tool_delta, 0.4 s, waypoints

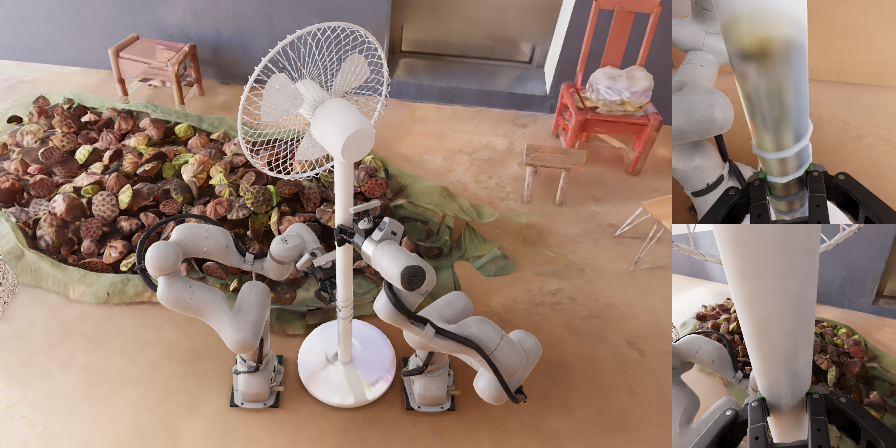R 20 1259 1217, -48 29 83, 87 0 50, 36. L 27 1636 1199, 49 16 -86, -87 -1 -50, 36. Camera 1999, 0 72 69, 100 0 0

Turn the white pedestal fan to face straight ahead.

R518501493500503500464 L519498496500504500464
